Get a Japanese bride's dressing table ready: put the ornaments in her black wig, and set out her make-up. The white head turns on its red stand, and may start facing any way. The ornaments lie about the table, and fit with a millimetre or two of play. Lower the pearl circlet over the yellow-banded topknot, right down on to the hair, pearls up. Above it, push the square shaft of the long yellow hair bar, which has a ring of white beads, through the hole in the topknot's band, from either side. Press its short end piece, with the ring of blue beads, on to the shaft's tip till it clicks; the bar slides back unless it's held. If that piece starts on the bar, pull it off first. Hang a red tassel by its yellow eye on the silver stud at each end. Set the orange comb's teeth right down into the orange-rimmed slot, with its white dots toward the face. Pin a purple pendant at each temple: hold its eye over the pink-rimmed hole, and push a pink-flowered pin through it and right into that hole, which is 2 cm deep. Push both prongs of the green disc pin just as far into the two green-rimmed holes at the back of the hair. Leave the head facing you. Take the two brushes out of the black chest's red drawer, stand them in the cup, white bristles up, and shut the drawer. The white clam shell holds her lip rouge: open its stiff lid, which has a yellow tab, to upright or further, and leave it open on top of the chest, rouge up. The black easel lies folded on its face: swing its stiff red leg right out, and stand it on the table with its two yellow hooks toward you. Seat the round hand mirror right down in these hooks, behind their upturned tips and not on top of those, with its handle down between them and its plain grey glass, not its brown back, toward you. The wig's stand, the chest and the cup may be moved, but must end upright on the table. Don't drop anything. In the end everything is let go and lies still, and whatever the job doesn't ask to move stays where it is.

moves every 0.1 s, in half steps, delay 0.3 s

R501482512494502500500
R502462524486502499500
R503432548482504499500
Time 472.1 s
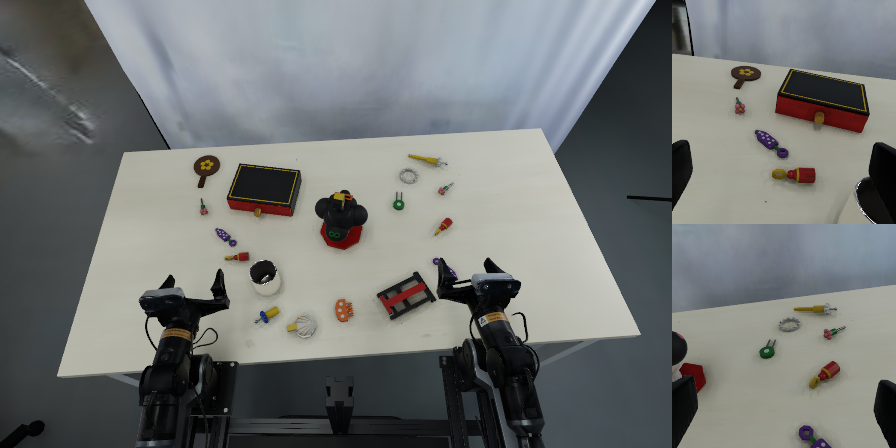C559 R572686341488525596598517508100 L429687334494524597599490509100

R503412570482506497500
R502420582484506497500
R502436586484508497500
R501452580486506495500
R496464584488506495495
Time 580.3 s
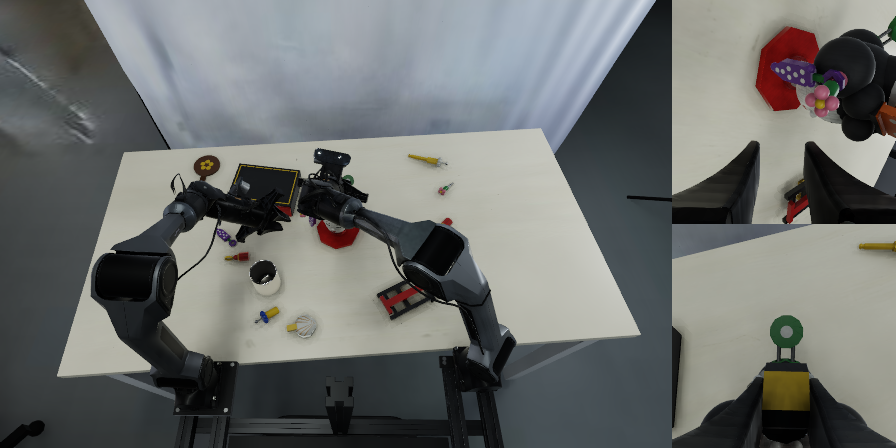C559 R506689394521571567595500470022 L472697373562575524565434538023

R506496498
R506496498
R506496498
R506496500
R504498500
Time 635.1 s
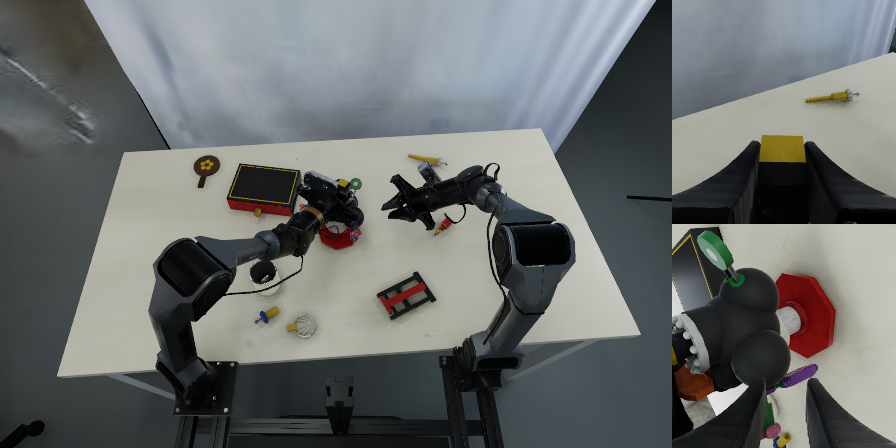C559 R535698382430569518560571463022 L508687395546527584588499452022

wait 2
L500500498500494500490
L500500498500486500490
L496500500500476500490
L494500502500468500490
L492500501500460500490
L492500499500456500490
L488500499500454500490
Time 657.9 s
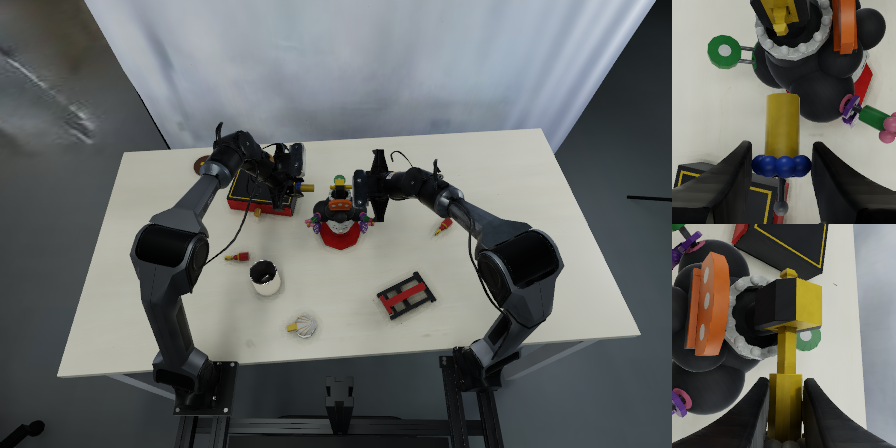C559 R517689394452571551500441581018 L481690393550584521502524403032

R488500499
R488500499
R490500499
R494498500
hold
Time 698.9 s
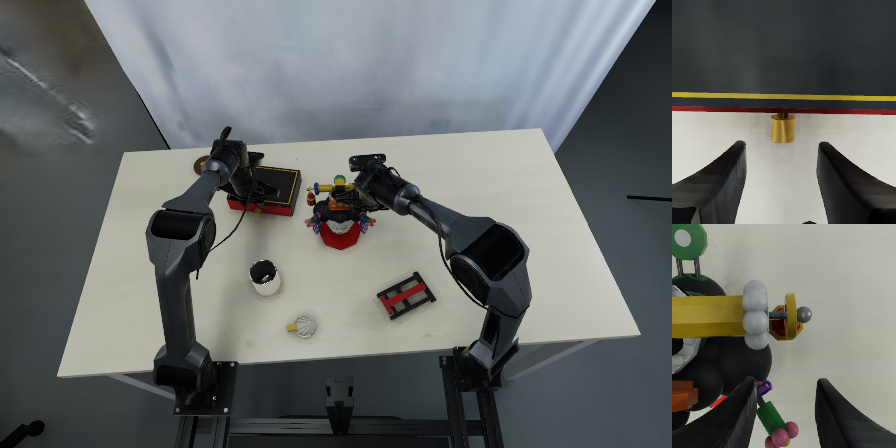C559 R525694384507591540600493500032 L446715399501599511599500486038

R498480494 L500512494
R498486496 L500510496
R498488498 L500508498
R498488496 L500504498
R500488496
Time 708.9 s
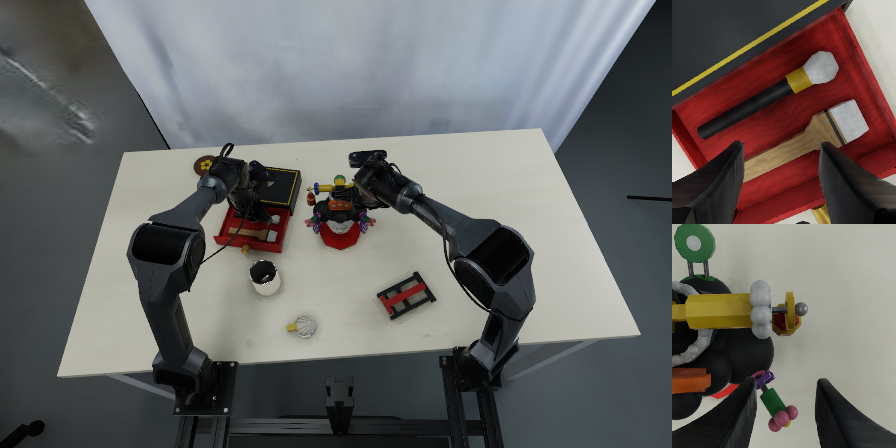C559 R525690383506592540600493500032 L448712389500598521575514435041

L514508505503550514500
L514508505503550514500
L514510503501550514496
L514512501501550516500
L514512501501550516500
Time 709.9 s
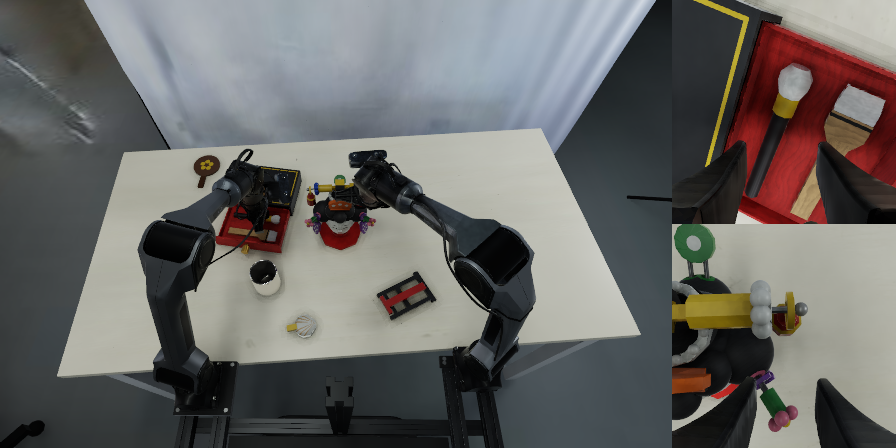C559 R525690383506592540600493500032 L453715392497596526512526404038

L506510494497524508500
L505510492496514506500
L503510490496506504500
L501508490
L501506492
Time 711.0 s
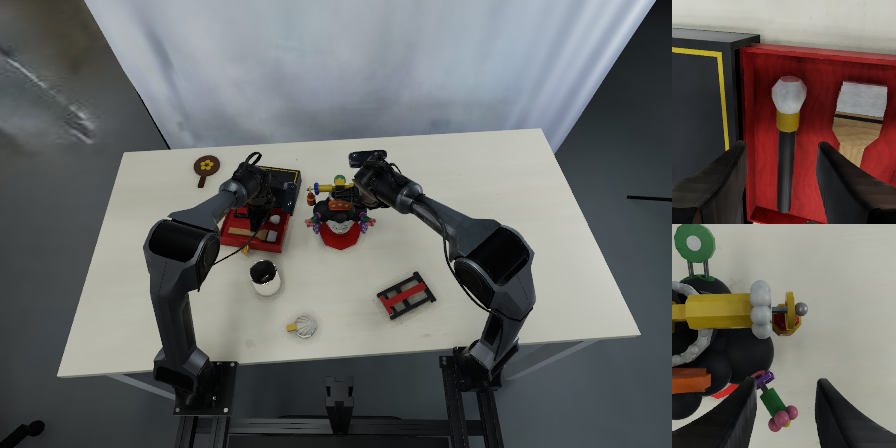C559 R525690383506592540600493500032 L455716393497596527487527404038

hold
hold
L498514504500500500495
L495530508500500500495
L495544514500500500494
L495550520502500498495
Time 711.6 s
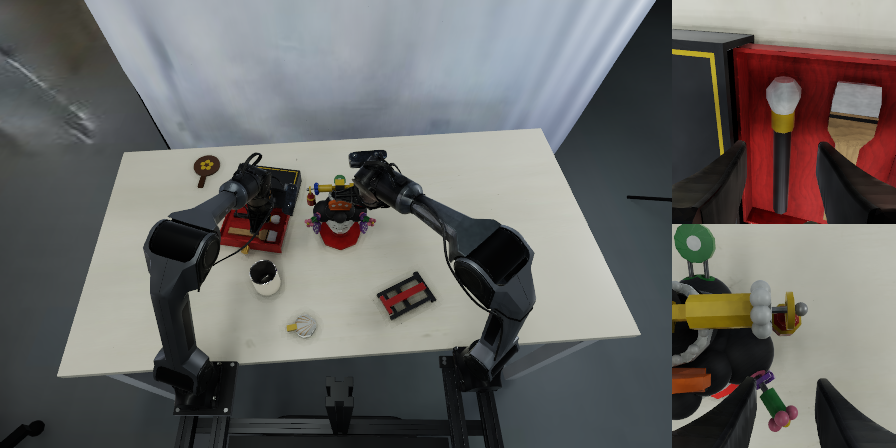C559 R525690383506592540600493500032 L455716393496596526487526404036

L497546522
L497540522
L497530520
L497522518
L495512514
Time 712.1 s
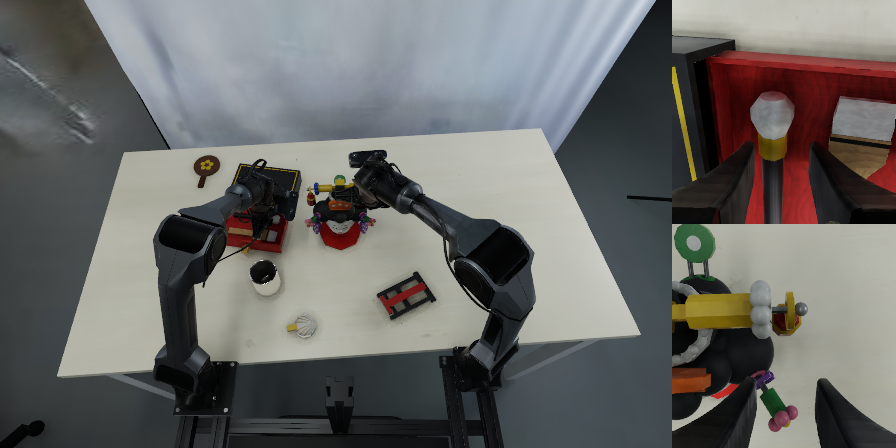C559 R525690383506592540600493500032 L455726393496597524486524404029

L497504512
L497498512
L497498512
L497498512
L497498512
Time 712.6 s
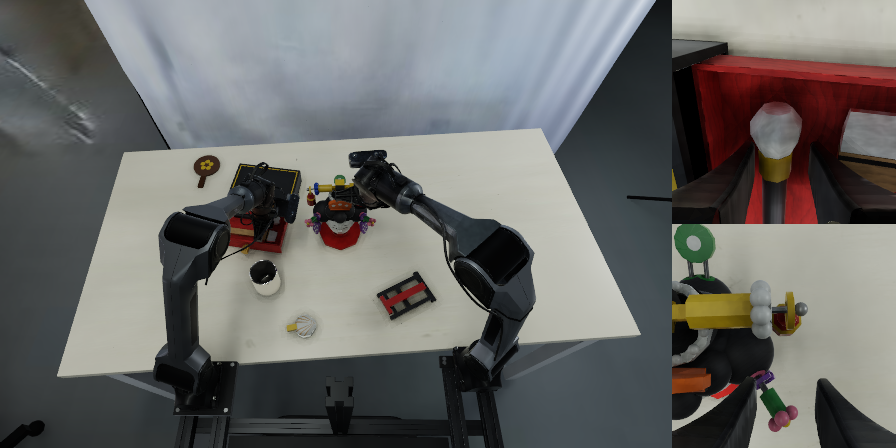C559 R525690383506592540600493500032 L455730394496597524486524404029

L497498510504498500479
L497498508502498500479
L500498504502498500490
L502498504502498498490
L502498504502500498490
hold
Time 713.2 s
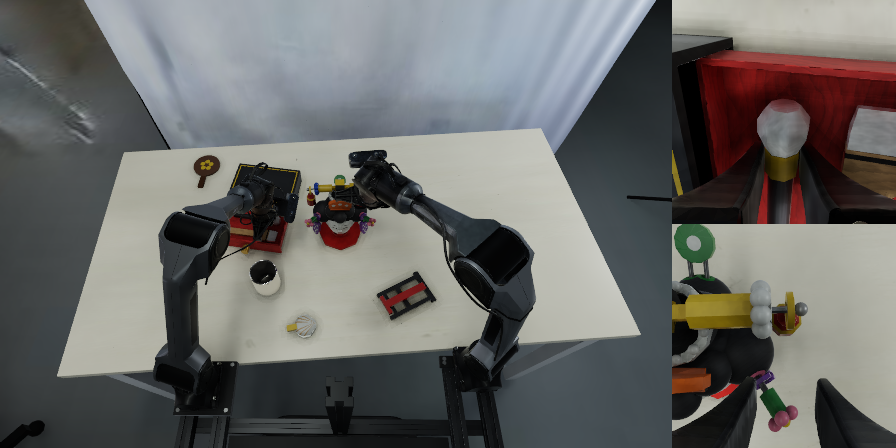C559 R525690383506592540600493500032 L454730395496597526486525404018

hold
L500474498
L500448498
L500428498
L502414498
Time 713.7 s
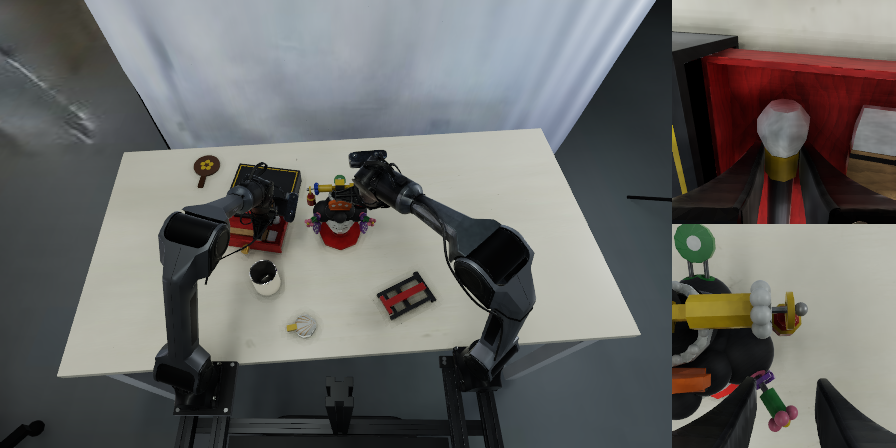C559 R525690383506592540600493500032 L454730396497596526486526404018

L502438494
L501464492
L500484494
L500488494
L502488496
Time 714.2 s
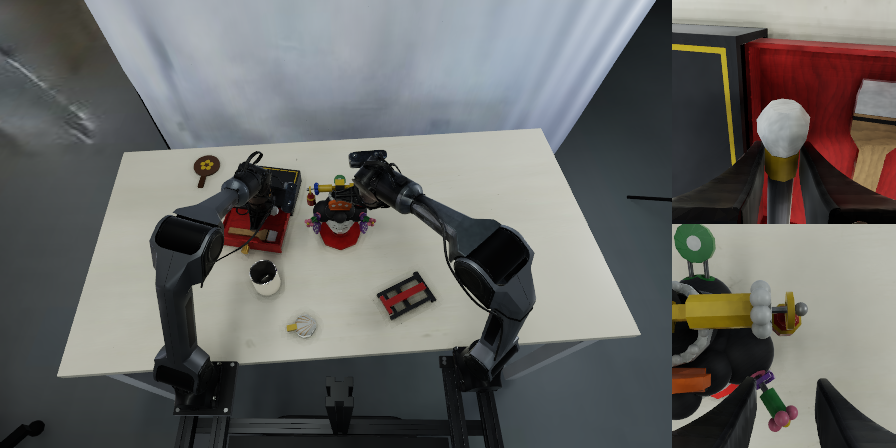C559 R525690383506592540600493500032 L454719396496596527486526405018

L502488496
L502490496
L502492498
hold
hold
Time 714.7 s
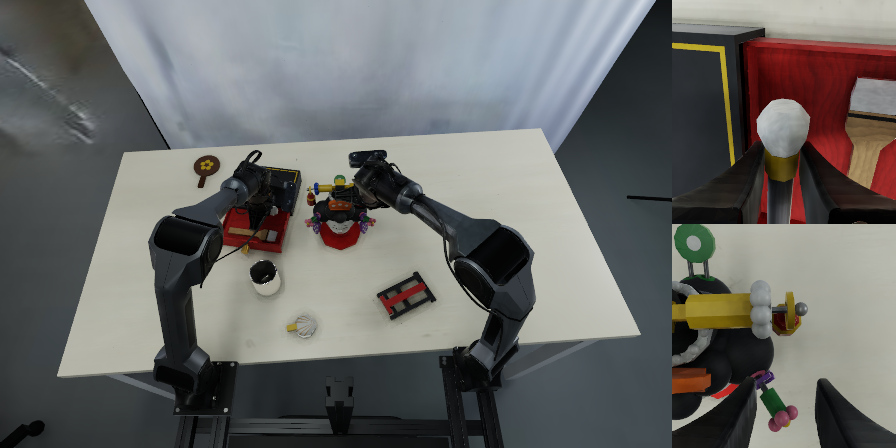C559 R525690383506592540600493500032 L454718396496596526486526404018

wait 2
L489492507506492500490
L479486515512486501490
L464476524522476499490
L454470529530472498490
L450468529534470494490
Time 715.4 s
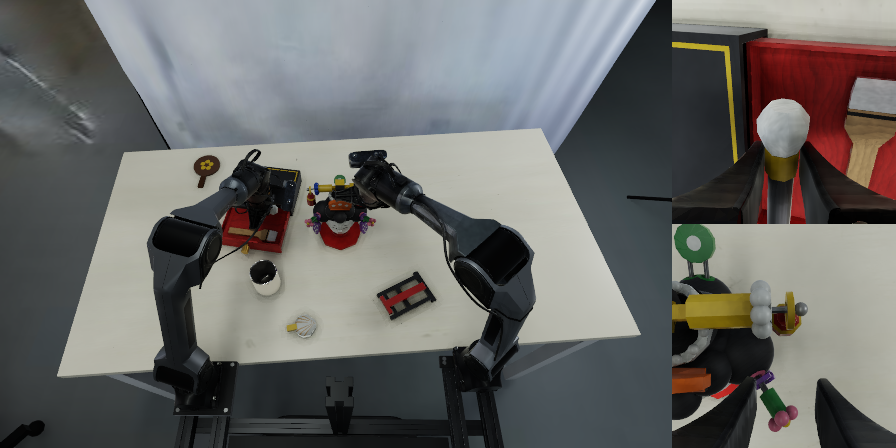C559 R525690383506592540600493500032 L454717396496596527488527404018

L452464529537470492490
L456460527539472491490
L460458525539474489490
L466456522537476484490
L473456518537478480490
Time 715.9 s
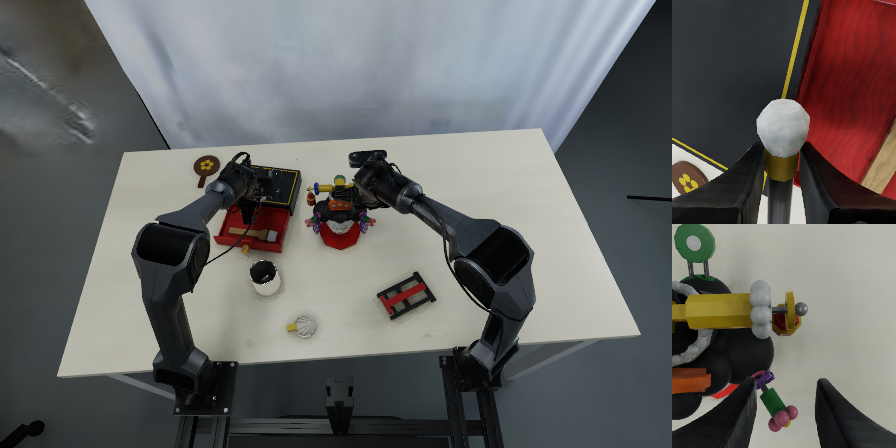C559 R525690383506592540600493500032 L445709401492589545507546411018

L479454513538482477490
L485454509538484475490
L492452503536486470490
L498452500534490466490
L509456493531494462490
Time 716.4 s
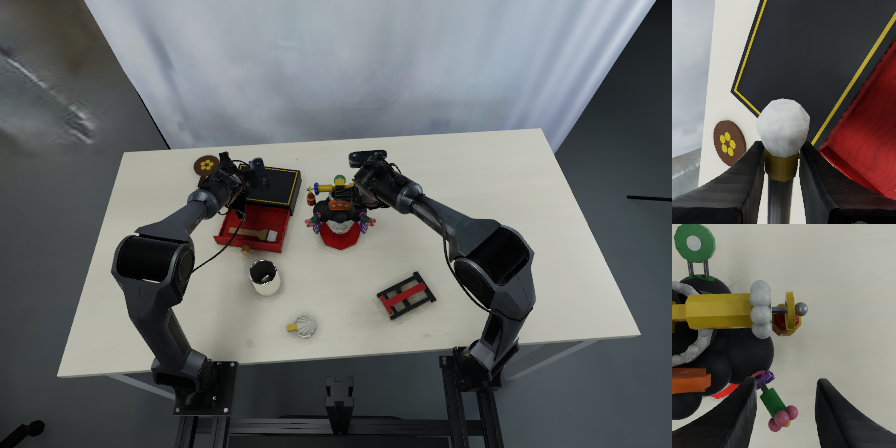C559 R525690383506592540600493500032 L438699405492575565528565429018

L515458485529498460490
L524464476523500457490
L528466470521502455490
L535472460513504453490
L541476455509508451490
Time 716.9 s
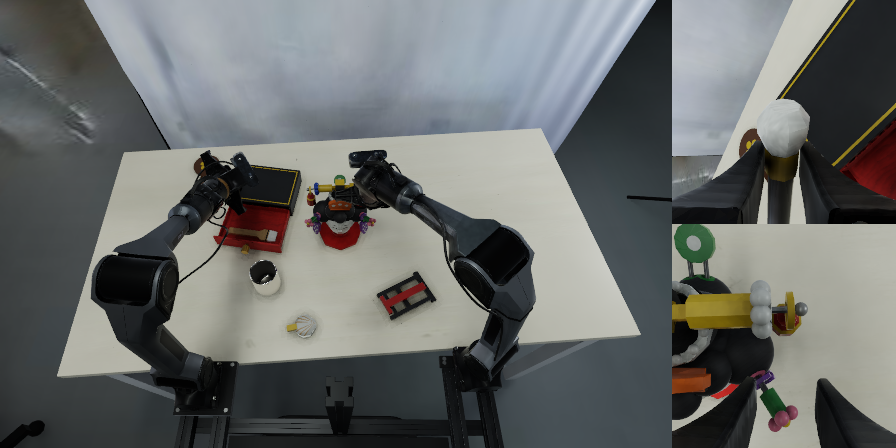C559 R525690383506592540600493500032 L438689404502560580548570447018

L548486443503514450490
L552492437499516450490
L555498432493516451490
L555502428489516451490
L555508422483516453490
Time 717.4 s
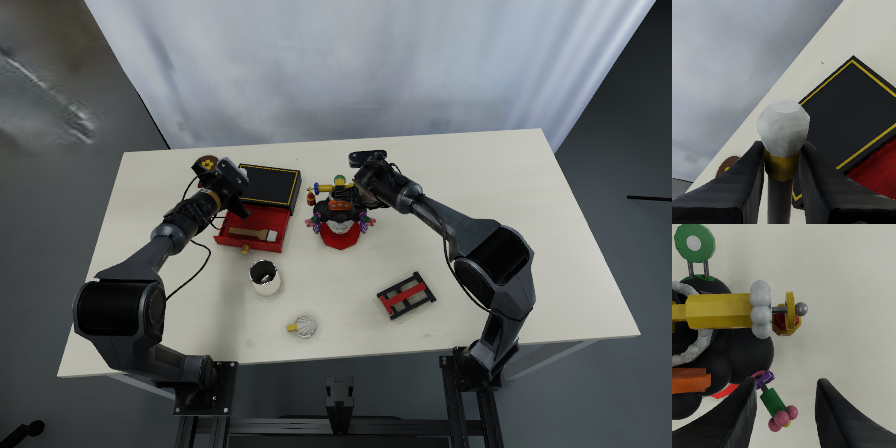C559 R525690383506592540600493500032 L444682394522547585569554452018

L556512416479516454490
L556518414475516456490
L554520413475516458490
L541518435480514471490
L534516442480512475490
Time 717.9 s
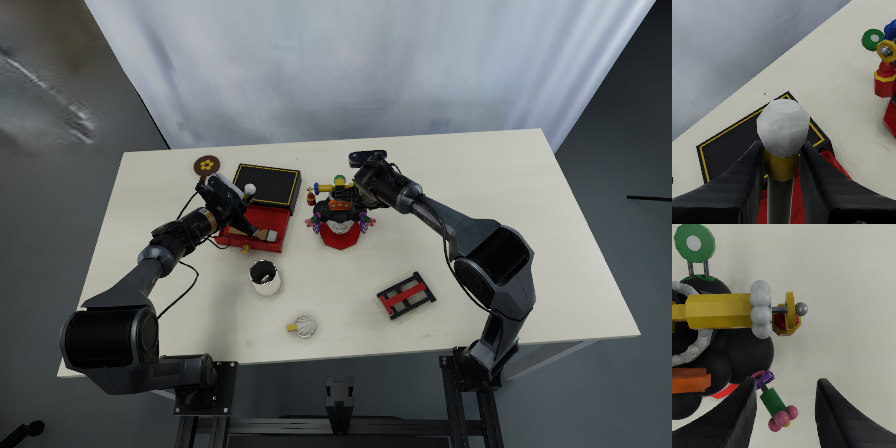C559 R525690383506592540600493500032 L453682381541544580578530444018

L530516446481512479490
L530516446481510479490
L529516450483510481490
L523514461485508485490
L518512467487508487490
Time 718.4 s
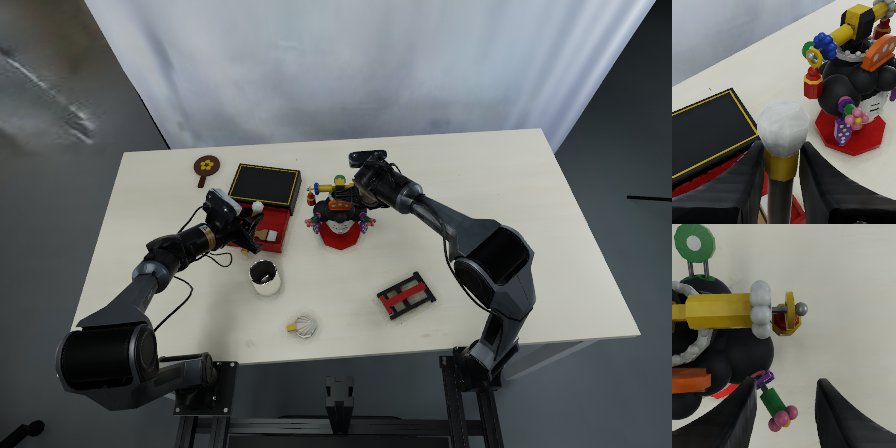C559 R525690383506592540600493500032 L459683370554544572577508437018

L516512469487506489490
L516514469489506489490
L516514469489506491490
L516514471489506491490
L516512471489506489490
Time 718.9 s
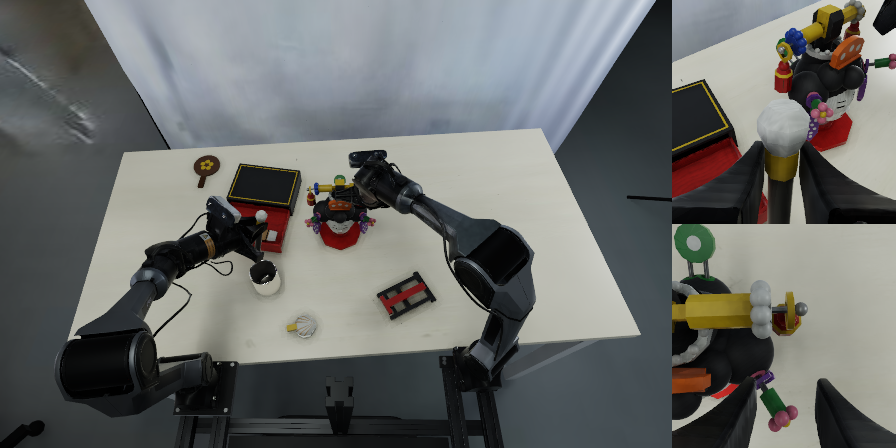C559 R525690383506592540600493500032 L462684364559544567576498435018

L514512475489506491490
L511512479490506493490
L509510483492504495490
L509510487494504496490
L509510487494504496490
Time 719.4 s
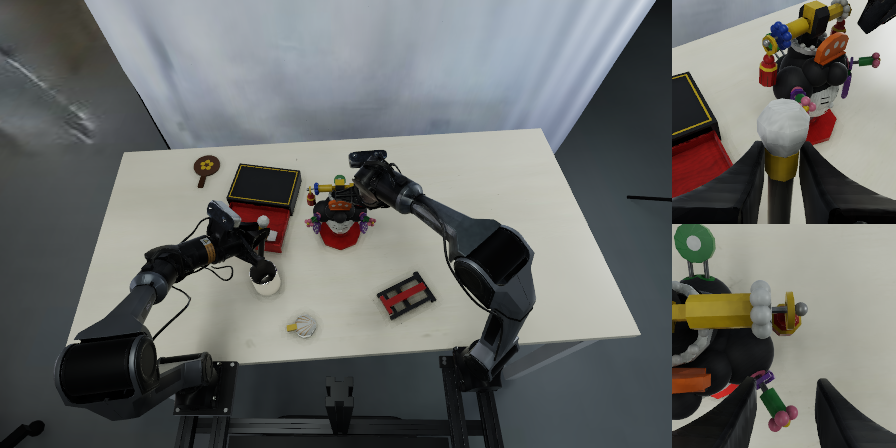C559 R525690383506592540600493500032 L463685361562545564574493433018

L507510486494504496490
L507508490496502496490
L504506494
L502504498
hold
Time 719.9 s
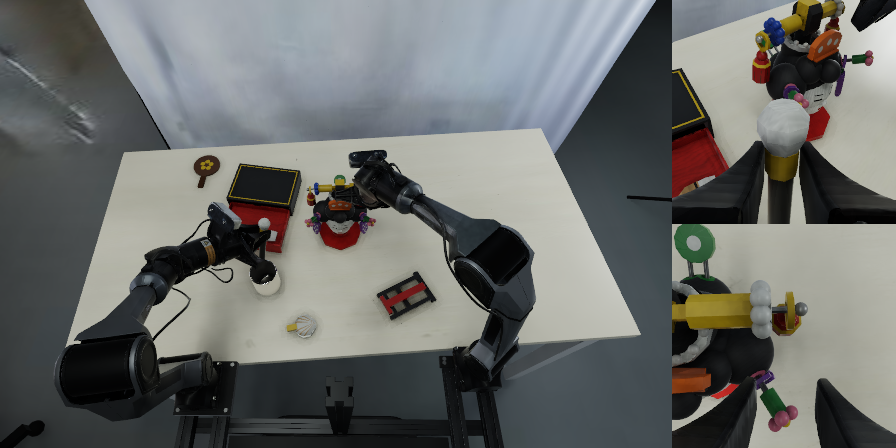C559 R525690383506592540600493500032 L464685360563545563573491433018

hold
hold
L498506502
L496512500502498498490
L496514500
L496514500504500498490
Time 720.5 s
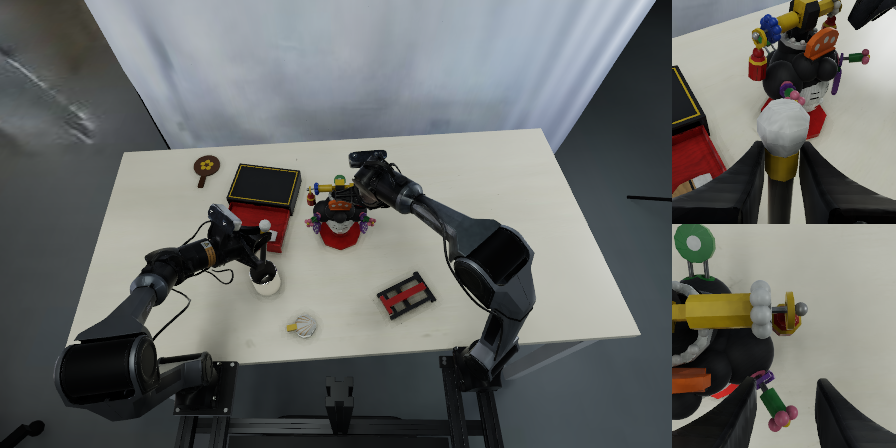C559 R525690383506592540600493500032 L464686359564545563573490433018

L496514500
L498516498502500498490
L498516498
L498510498
L498510498
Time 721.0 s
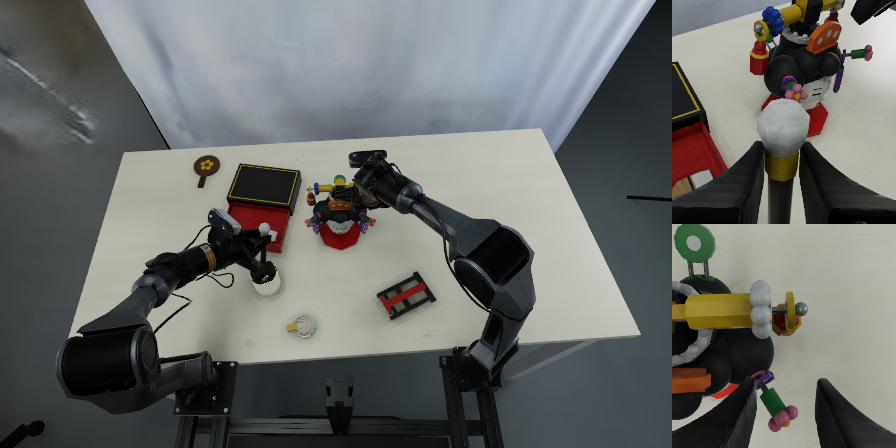C559 R525690383506592540600493500032 L463689359564543563573489433018

L498514496
L498516496
L496518496
L498510498
L498510498
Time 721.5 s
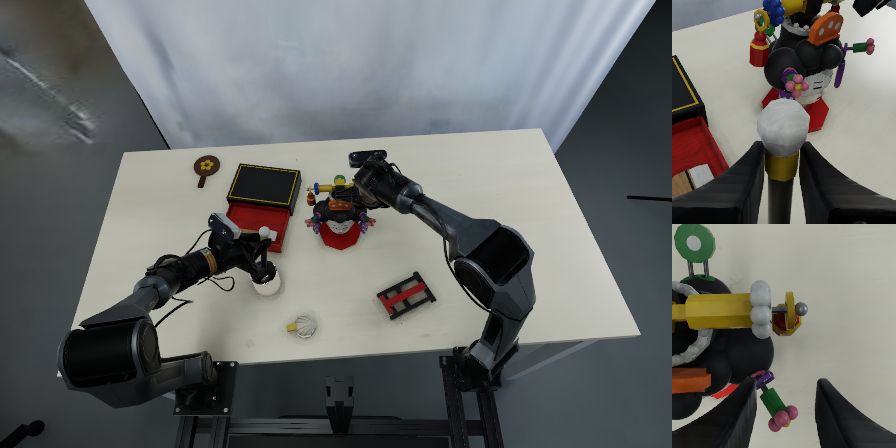C559 R525690383506592540600493500032 L463691358564543564574489433018

L498512496
L498516494
L498518494
L498512496
L498510498
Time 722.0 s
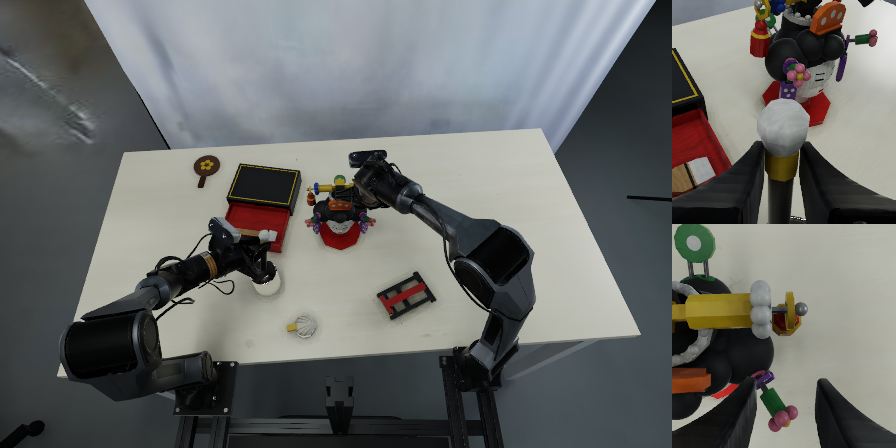C559 R525690383506592540600493500032 L462694357564543564574489433018

L498512496
L498516496
L498516494
L500510496
L500510496
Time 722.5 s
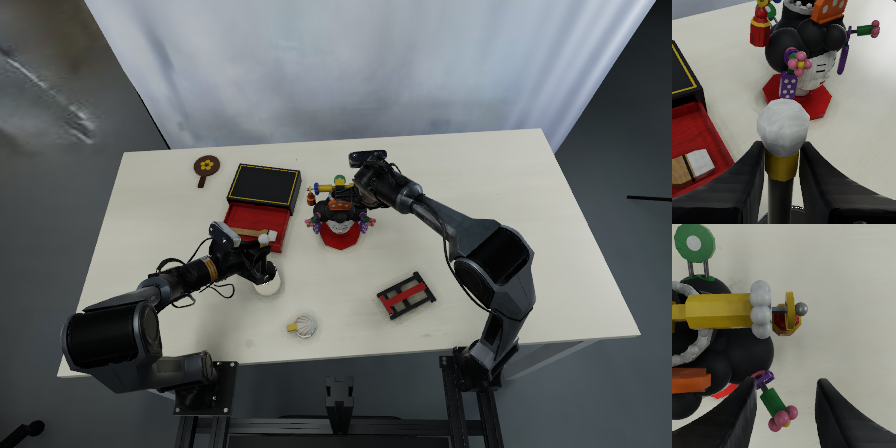C559 R525690383506592540600493500032 L462697357564543564574489433018

L500512496
L498516494
L498516494
L500512496
L500512496
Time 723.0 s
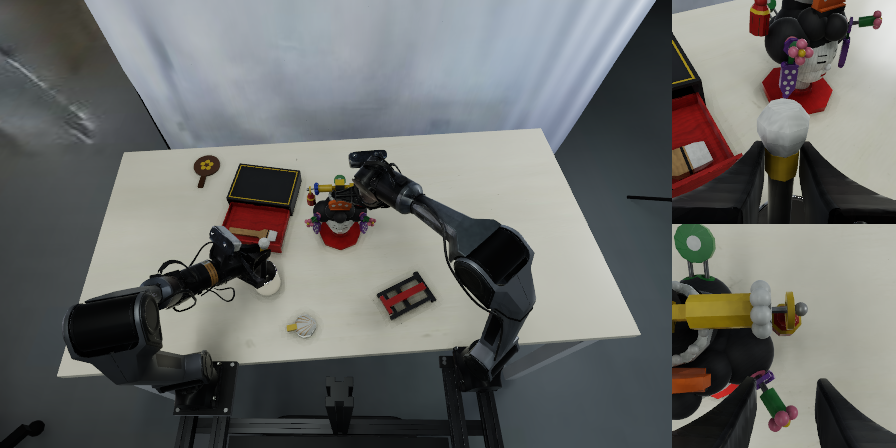C559 R525690383506592540600493500032 L462700356564543564574489433018

L498512496
L498514494
L498516494
L500510496
L500510496
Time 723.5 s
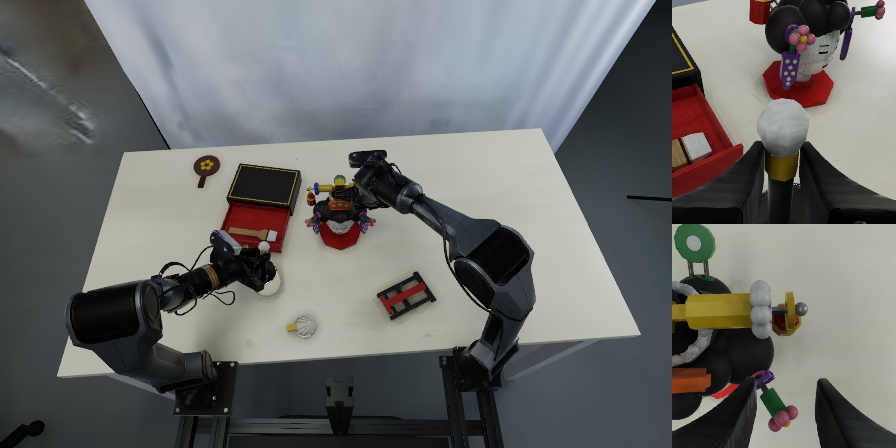C559 R525690383506592540600493500032 L461703355564543564574489433018

L500512496
L500516494
L499516492
L500510494
L500510496
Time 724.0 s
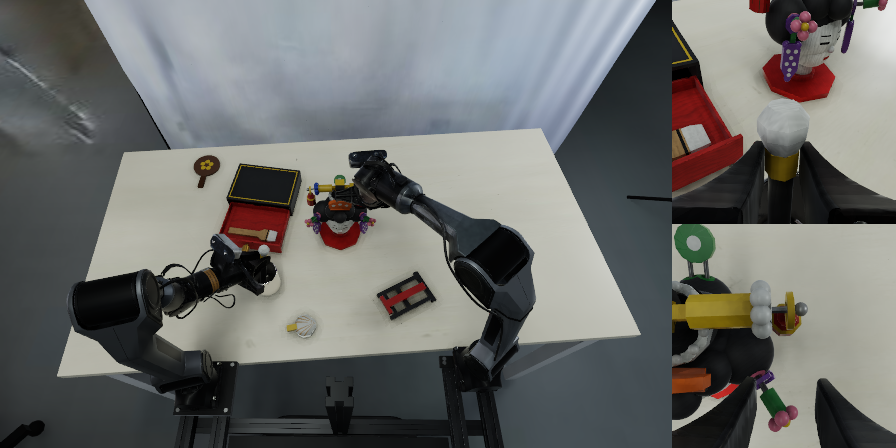C559 R525690383506592540600493500032 L461706354564543564574489433018

L500512494
L500512494
L500500500500500500490
L500500500500500500490
hold
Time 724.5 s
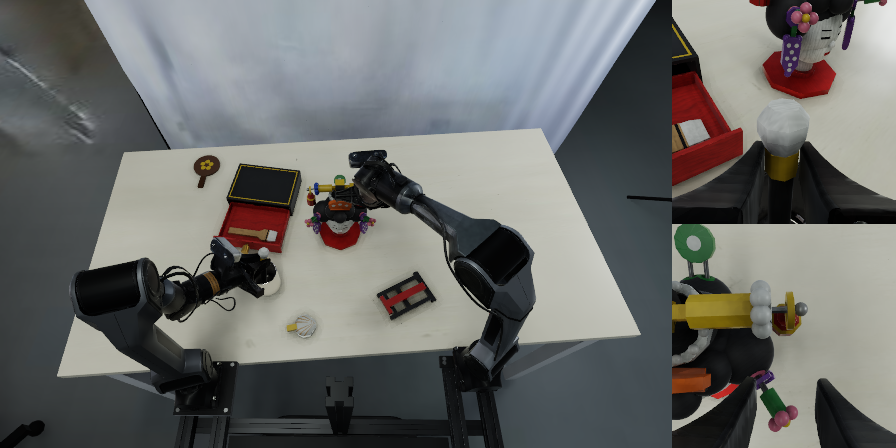C559 R525690383506592540600493500032 L460707354565541564574489433018

hold
L500502500500500502505
hold
hold
hold
hold
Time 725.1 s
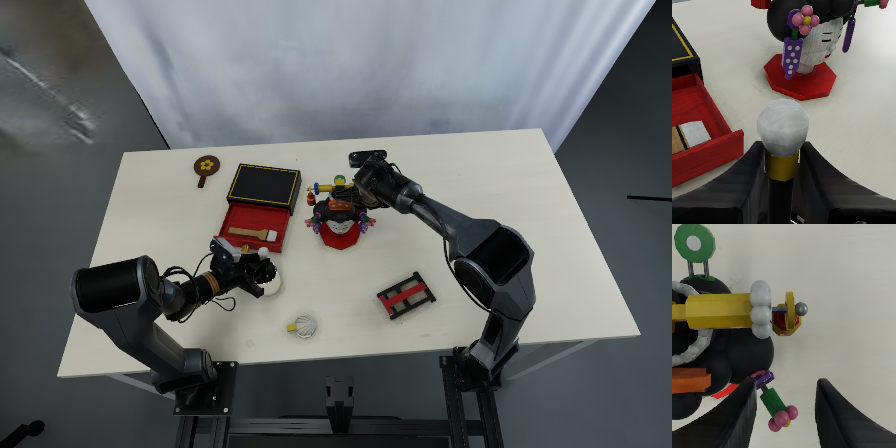C559 R525690383506592540600493500032 L460707354564540565574489434018

L500502498500502500514
L500502498500502500505
hold
hold
hold
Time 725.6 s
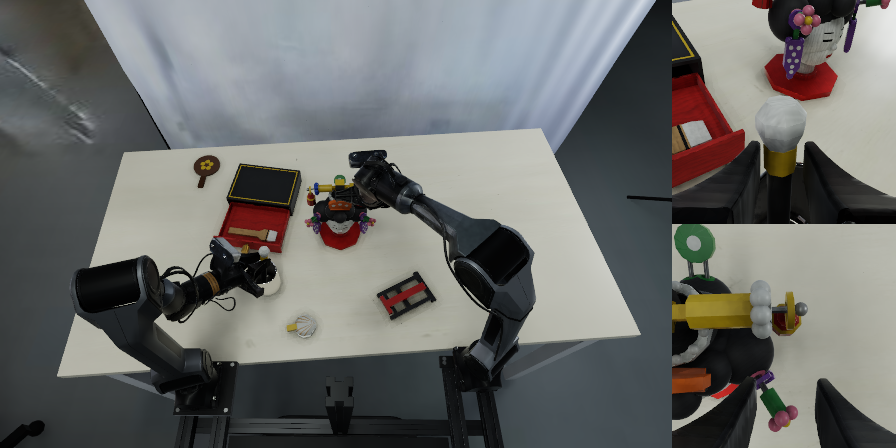C559 R525690383506592540600493500032 L460707354564541565574489434024

hold
hold
L496496496500500500508
L493492491500500500508
L481488487502500502507
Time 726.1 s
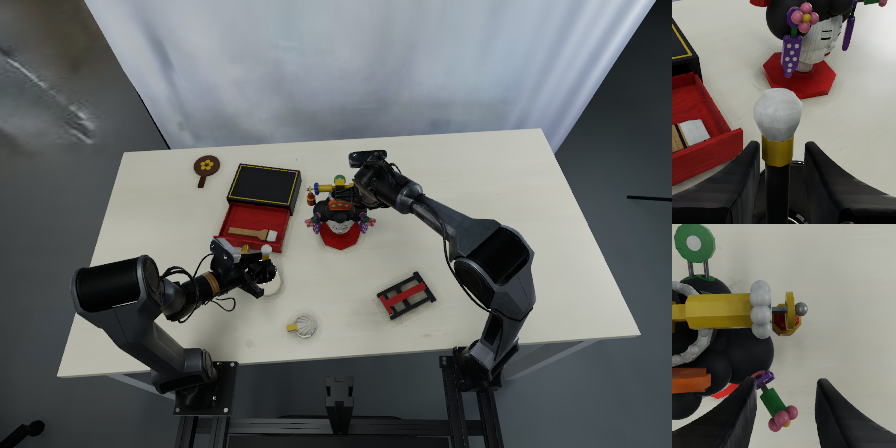C559 R525690383506592540600493500032 L460708354565541564574489433023

L469484482502500504500
L464490500505500514500
L465498520508502525500
L462504552516504535500
L461504576521504544500
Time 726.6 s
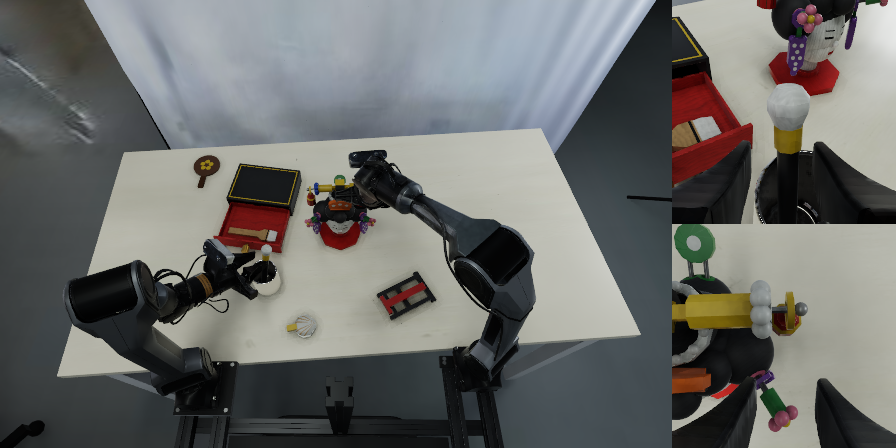C559 R525690383506592540600493500032 L456706352564541565574491433033

L462506584521504548500
L458508587519500545500
L448510583515494545505
L443510578513492547505
L458506553508492533500
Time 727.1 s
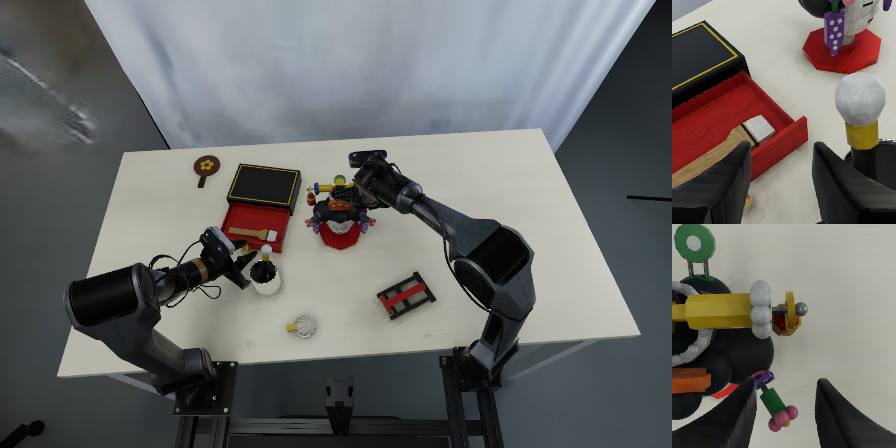C559 R525690383506592540600493500032 L449708363555550567569517430033

L455506549506490532500
L448506555506490534500
L438506562505488544500
L432504564503488546500
L434504558497488548500
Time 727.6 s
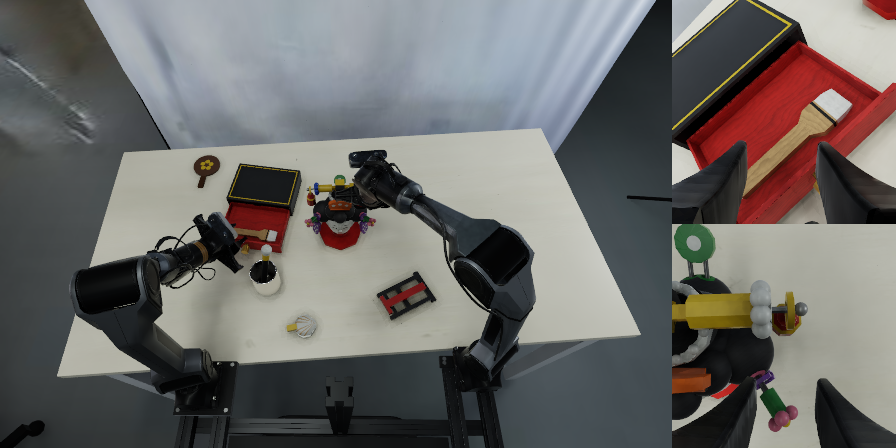C559 R525690383506592540600493500032 L440711375538558572563541434037

L434504554495490548500
L439504548491490545500
L441504542487492545500
L452504535481494543500
L460504527475496540500
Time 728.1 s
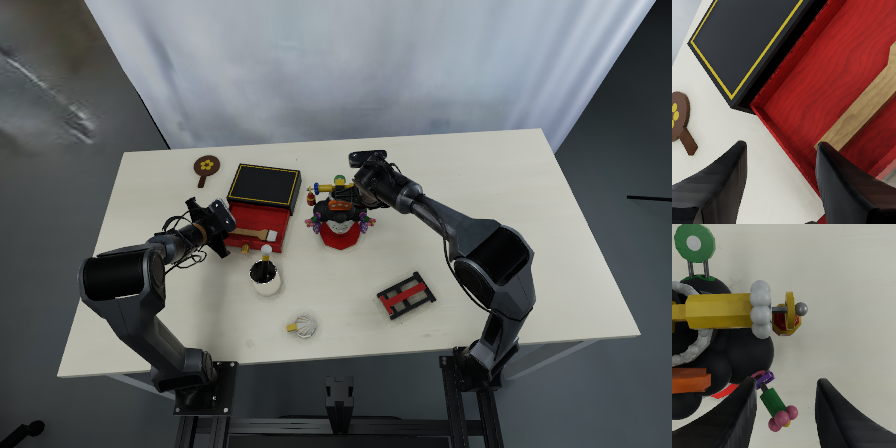C559 R525690383506592540600493500032 L426713386512568573548560436037

L475506516469498536500
L487508507466502532500
L504508496460508523500
L515508489459510519500
L531508482457514511500
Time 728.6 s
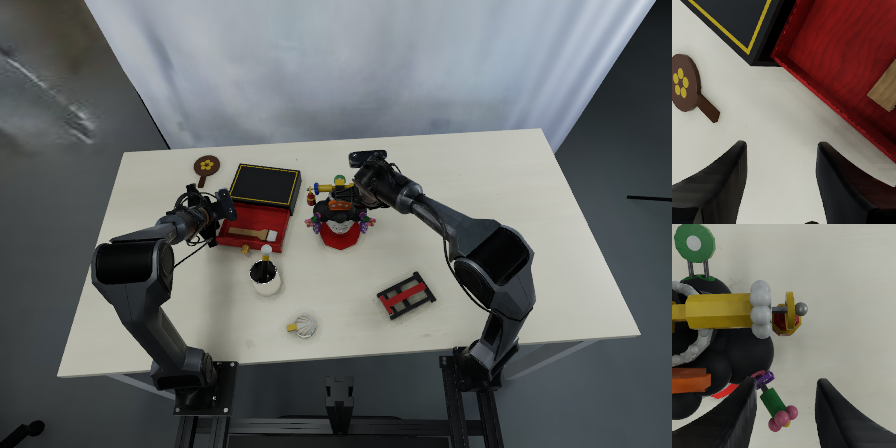C559 R525690383506592540600493500032 L417715392489578561530561427037

L544508479455516507500
L556504474456520501500
L562502470458524497500
L568500473460526491505
L570498475463526489505
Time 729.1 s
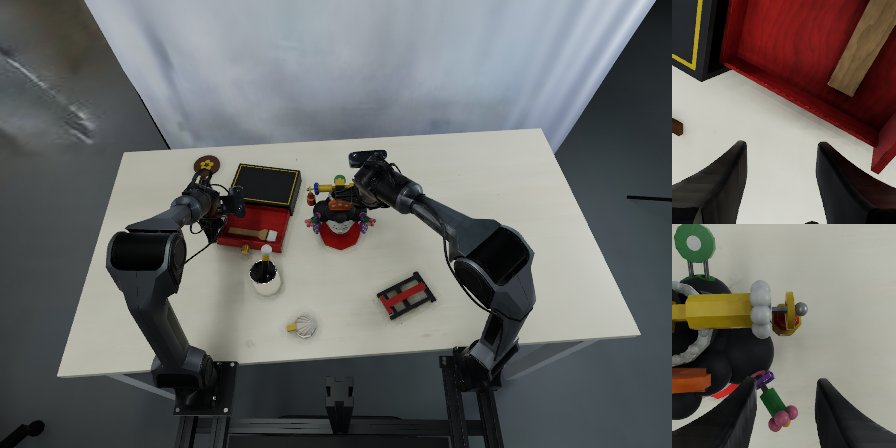C559 R525690383506592540600493500032 L421717390483591537515540409037

L553496482473520490500
L549496487477518488500
L545496491481516489500
L545494493483516489500
L543494491485514491500
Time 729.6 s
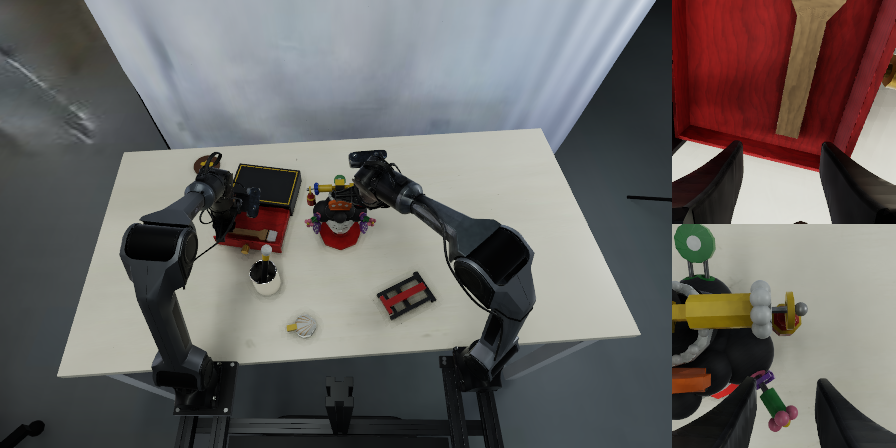C559 R525690383506592540600493500032 L432718386491598516499516401042

L531494492488508493500
L526494494490506493500
L526492494492506493500
L528492494493508491500
L530492494491508491500
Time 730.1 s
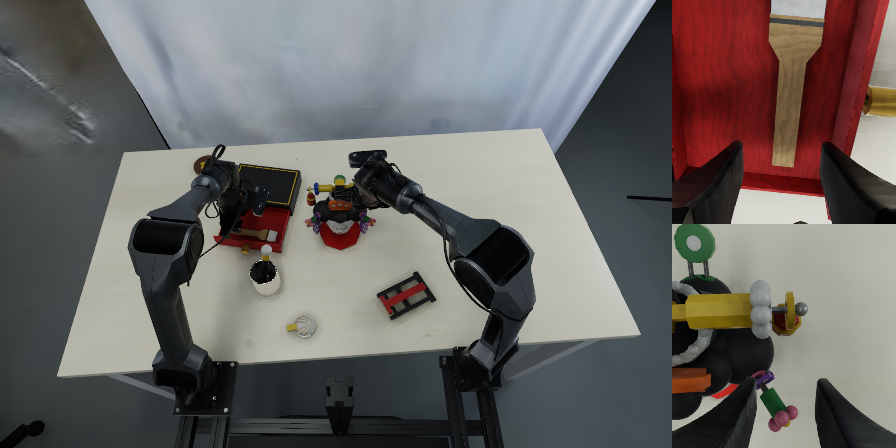C559 R525690383506592540600493500032 L438718385498600506491506401042

L530492494491508491500
L524492496492506493500
L518492495496504496500
L514494497
L512494497
